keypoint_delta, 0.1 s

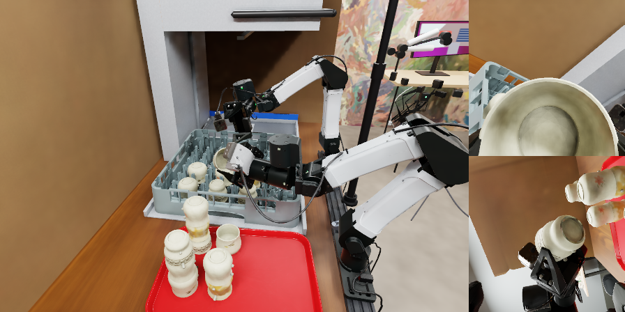R -14 348 788, -34 11 -94, 27 96 1, 90. L -28 371 627, -82 7 57, 37 -69 62, 67. Camera 624, -1 49 87, 100 2 0

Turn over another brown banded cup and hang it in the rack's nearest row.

R500500500498496500501504500 L497514522494491477534454561
